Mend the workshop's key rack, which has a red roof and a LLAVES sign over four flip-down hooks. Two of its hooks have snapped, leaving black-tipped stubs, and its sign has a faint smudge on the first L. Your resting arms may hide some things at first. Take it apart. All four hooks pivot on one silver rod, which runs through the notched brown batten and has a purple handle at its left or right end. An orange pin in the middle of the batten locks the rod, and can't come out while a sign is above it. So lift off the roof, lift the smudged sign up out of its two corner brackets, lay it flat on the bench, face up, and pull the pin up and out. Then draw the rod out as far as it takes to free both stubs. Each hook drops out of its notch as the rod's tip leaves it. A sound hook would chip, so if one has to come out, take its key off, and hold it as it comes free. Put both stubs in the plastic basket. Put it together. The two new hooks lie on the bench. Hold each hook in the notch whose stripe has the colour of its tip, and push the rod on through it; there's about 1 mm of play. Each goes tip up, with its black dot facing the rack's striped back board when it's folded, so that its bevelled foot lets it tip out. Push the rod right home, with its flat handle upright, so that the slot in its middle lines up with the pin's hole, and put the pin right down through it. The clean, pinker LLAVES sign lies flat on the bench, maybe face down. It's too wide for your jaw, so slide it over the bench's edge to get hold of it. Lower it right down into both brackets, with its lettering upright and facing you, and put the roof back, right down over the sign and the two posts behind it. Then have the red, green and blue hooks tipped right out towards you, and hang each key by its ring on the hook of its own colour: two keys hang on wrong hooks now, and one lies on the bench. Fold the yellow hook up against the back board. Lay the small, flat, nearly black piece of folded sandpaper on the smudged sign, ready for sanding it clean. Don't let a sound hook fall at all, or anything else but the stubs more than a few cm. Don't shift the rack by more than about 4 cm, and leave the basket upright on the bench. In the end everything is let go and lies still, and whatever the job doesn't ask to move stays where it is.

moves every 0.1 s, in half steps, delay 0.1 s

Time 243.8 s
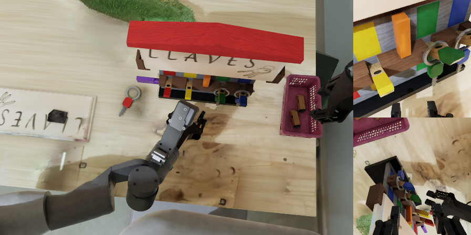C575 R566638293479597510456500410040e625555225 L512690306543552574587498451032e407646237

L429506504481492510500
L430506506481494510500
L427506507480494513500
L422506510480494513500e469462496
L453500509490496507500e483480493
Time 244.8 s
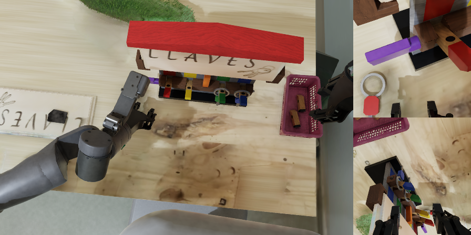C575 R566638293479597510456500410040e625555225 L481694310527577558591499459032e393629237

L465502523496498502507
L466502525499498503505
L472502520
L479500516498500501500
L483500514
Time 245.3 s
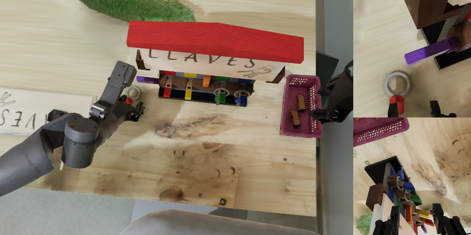C575 R566638293479597510456500410040e625555225 L474695314526579556591499459039e391624238

L484500513
L483500511499500503500
L484500513
L486500512
L490500507
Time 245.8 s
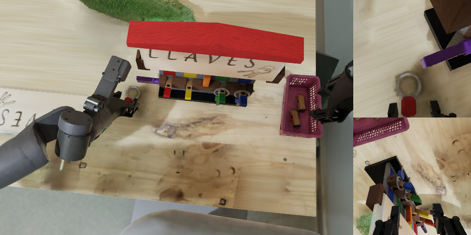C575 R566638293479597510456500410040e625555225 L471695316525579556591500459039e390622238

L494500506
hold
hold
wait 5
L500518500500502500500
L500532500500504500500
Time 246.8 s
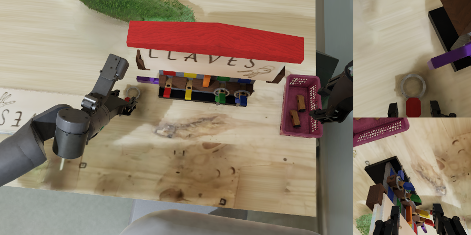C575 R566638293479597510456500410040e625555225 L470696318525579556591500459039e390622238

L500538496498504501500
L500532496498504501500
L501524497
L501520497500504500500
L503518496
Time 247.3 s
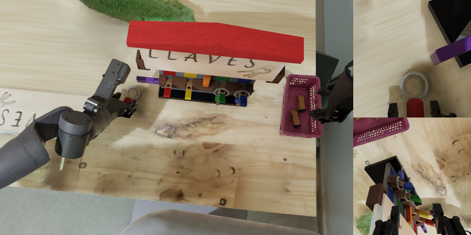C575 R566638293479597510456500410040e625555225 L470702318527579555590501456039e391624238

L500518496
L501518497
L501518497
L501512497500500500472
L503506496500500500472
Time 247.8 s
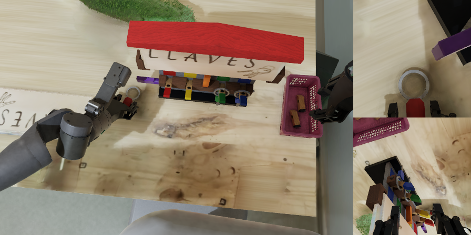C575 R566638293479597510456500410040e625555225 L469706318527579555589501455030e391625238

L503502496500500500481
L503502496500500500491
L501502497500500500491
L501502497500500500491
L501502497
L501502497
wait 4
L509464479506500494490
L518426461513502491490
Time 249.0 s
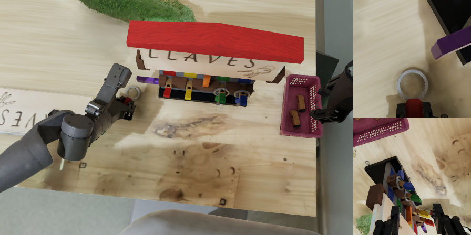C575 R566638293479597510456500410040e625555225 L470704316528578556590500456021e390623237

L531426456526504486490
L539448454533504482490
L525482462517502489490
L521480471517502489490
L527460479530504484490
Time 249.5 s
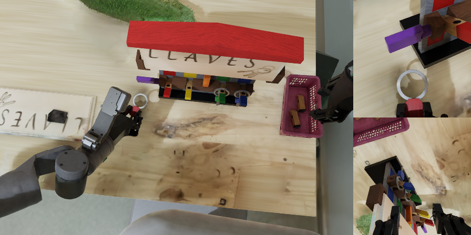C575 R566638293479597510456500410040e625555225 L478691308538559571589500454021e386616232

L530458471531508481490
L526458477531508481490
L526456486533506482490
L530456488533504482490
L529476496519496490490
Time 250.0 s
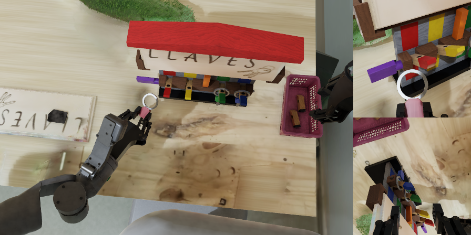C575 R566638293479597510456500410040e625555225 L486679302550528582585500447021e387619228

L526494502507488496490
L525496505504488498490
L521494505504490498490
L514494506504492498490
L514494506504494498490
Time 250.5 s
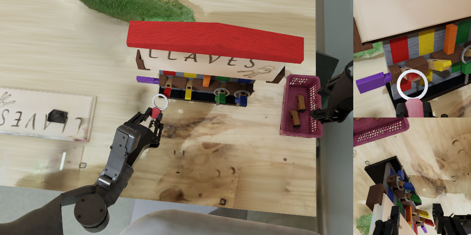C575 R566638293479597510456500410040e625555225 L492678302544524587589500455021e392630224

L514496506504494500490
L514496506504492500490
L510496506502494499490
L505494504
L498494505
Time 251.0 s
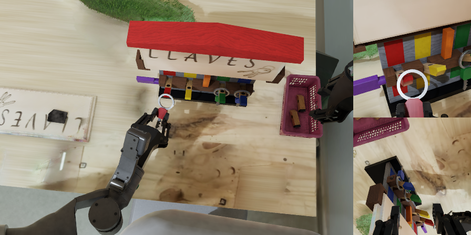C575 R566638293479597510456500410040e625555225 L495678302540523589591500459021e396636222

L498494505
L498496505
L498496505
L498496505
L499498503
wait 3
L501508515
L502516529498500501490
L501512522
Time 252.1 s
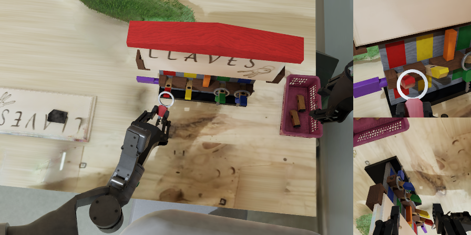C575 R566638293479597510456500410040e625555225 L495680305540524589591500459021e396637223

L503512519503498501490
L504516516505498497490
L504516516505498497490
L503512510
L504508507504498498490
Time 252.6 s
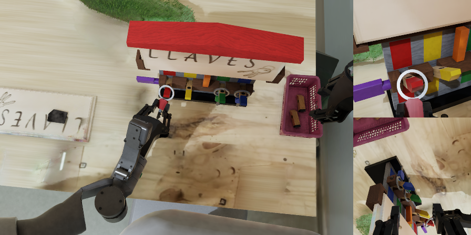C575 R566638293479597510456500410040e625555225 L495683309538521590592501461021e399640223

L504508507505498497490
L504514507505498497490
L503512510506498499490
L505512509506498499490
L503508505
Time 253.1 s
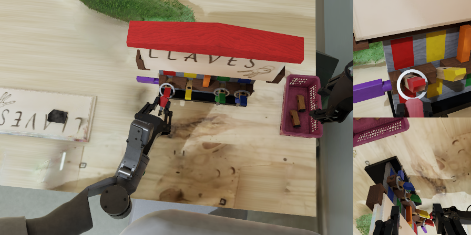C575 R566638293479597510456500410040e625555225 L495685312536515592593501463021e402643223

L503506501501500497514
L502502499500500500512
L502500499500500500510
hold
hold
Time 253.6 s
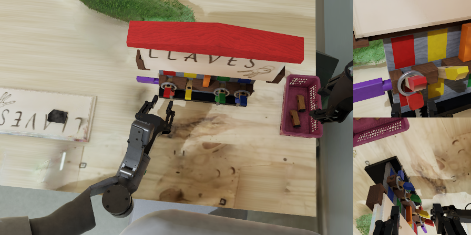C575 R566638293479597510456500410040e625555225 L495685312536514592593501463033e402644223

hold
hold
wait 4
L492502486487508505500
L483504473476516511500
L493498474475514513493
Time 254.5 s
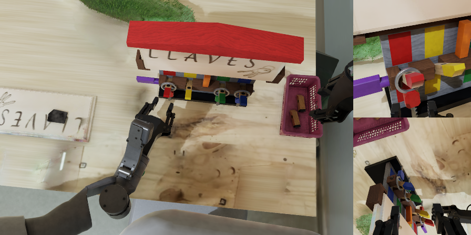C575 R566638293479597510456500410040e625555225 L494686309541523588591500458033e401643224

L511496478476510511493
L543492495487498505478
L559492514498486501481
L573496518501482497489
L561490520499484498490
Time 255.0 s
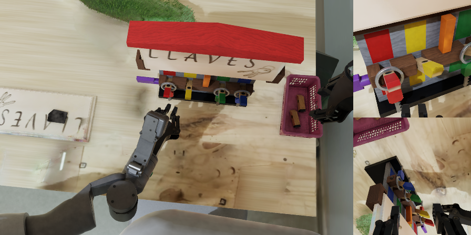C575 R566638293479597510456500410040e625555225 L504686308535534587593501462008e405645225

L551480523499488498492
L528470523499494498500
L511470521
L500470525
L500472530
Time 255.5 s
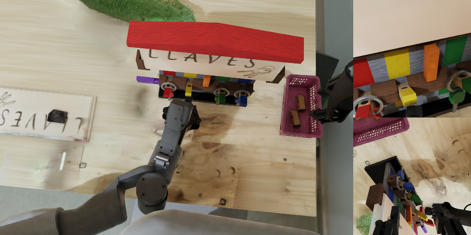C575 R566638293479597510456500410040e625555225 L511680313531535588594500467000e415654227

L501480527
L501488522e511506503
L501494518e510506502
L499496514
L499498514
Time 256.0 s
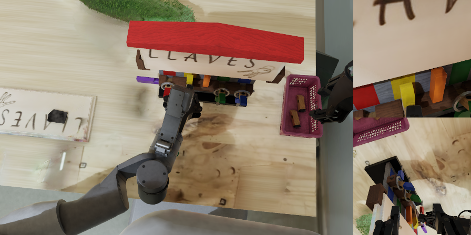C575 R566638293479597510456500410040e625555225 L511676318531535588594500467000e417655229

L500498516
L499500514
L500500509
L498500505
L498500505
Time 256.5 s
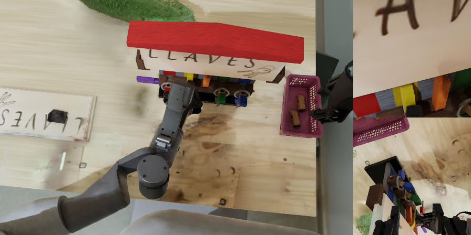C575 R566638293479597510456500410040e625555225 L512676320531535588594500467000e417655229

L497500504
L497500504
L497500504
L497500504
L497500504
L497500504
L497500504
L497500504
L497500504
L497500504
L488492477501500502514
L480484450501500502506
L483490452
L484504458499508498512
L481512460502514499516
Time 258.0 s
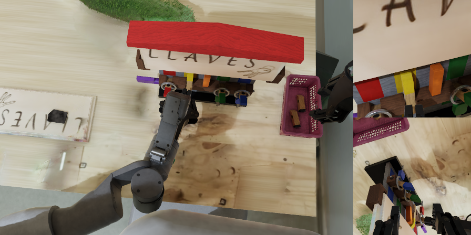C575 R566638293479597510456500410040e625555225 L509673312533534588594499465007e412652226

L480518459503514501512
L487512471501508502500
L488514477500508500521
L490512481500510500521
L488516482501508502514
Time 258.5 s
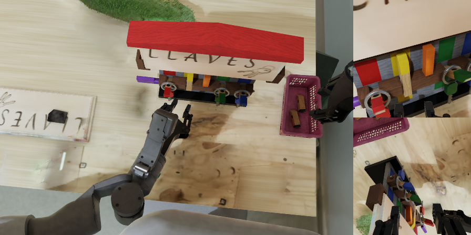C575 R566638293479597510456500410040e625555225 L506676305542532585590500456037e403644224

L492510486500506500500
L492512486500506500500
L491512487500506500500
L491512487501506502500
L492510489
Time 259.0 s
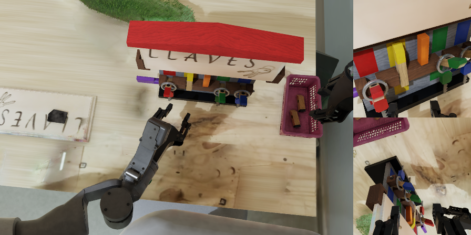C575 R566638293479597510456500410040e625555225 L504678302547531583587500451039e399640224

L494508494
L496506497
L497504499
L497504499
L497504499
hold
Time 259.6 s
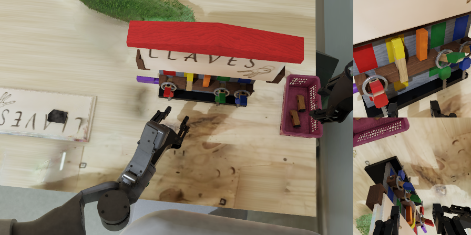C575 R566638293479597510456500410040e625555225 L504679301547531583587500450039e398639224

hold
hold
hold
hold
hold
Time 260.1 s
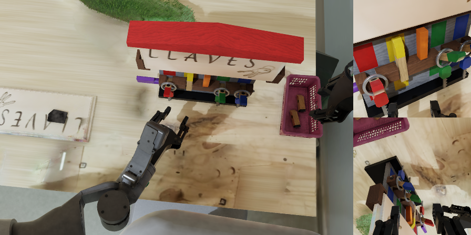C575 R566638293479597510456500410040e625555225 L504679301547531583587500450039e398639224

hold
hold
hold
hold
hold
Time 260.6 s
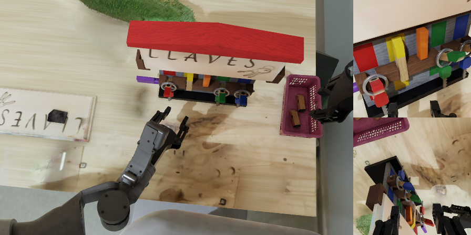C575 R566638293479597510456500410040e625555225 L504679301547531583587500450039e398639224

hold
hold
